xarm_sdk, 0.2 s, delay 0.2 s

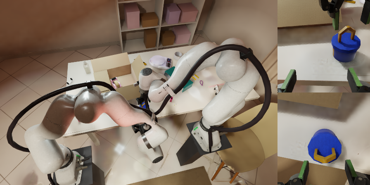R 273 -102 110, -1 -1 -100, 27 -96 1, 63. L 166 -38 72, 93 7 -36, 6 -100 -4, 86. Camera -306 84 1084, 57 -13 -81, -23 -97 0
right.set_servo_cartesian([272.7, -101.5, 110.0, 179.6, 0.6, 15.6])
right.set_gripper_position(626)
left.set_servo_cartesian([165.8, -38.4, 71.6, -174.2, -69.1, -1.9])
left.set_gripper_position(849)

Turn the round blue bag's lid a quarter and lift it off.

right.set_servo_cartesian([277.7, -97.8, 111.7, 179.5, -0.2, 15.1])
right.set_gripper_position(629)
left.set_servo_cartesian([186.0, -88.8, 37.7, -176.9, -78.9, -2.3])
left.set_gripper_position(850)
